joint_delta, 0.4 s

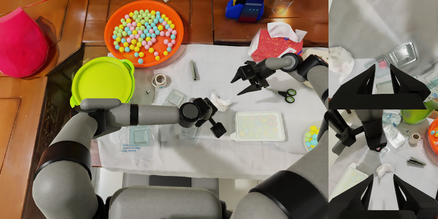R joints -65 47 -88 -52 37 -46 -75, 402 -236 146, -28 61 -74, 91 42 0, 49. L joints -41 11 -84 -100 -45 36 -79, 309 -110 42, 0 1 -100, -66 76 1, 37. Camera 86 -13 907, 28 5 -96, 4 -100 -4

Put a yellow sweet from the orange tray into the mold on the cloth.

R500500500500500500500501 L459545529410517574481501
